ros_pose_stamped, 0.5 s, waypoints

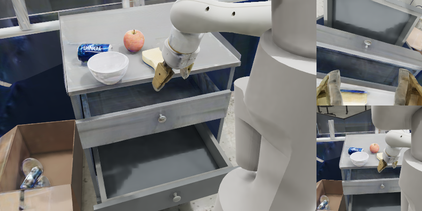R 486 -43 26, 31 6 -95, -23 97 -1, 92. Camera -152 233 514, 72 -27 -64, -35 -94 0
pose: {position: {x: 0.4861, y: -0.0427, z: 0.0258}, orientation: {x: -0.117, y: 0.981, z: 0.012, w: 0.157}}
gripper: {position: 0.0918}

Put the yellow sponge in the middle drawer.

pose: {position: {x: 0.5973, y: -0.0563, z: 0.0776}, orientation: {x: -0.137, y: 0.982, z: 0.018, w: 0.129}}
gripper: {position: 0.1000}
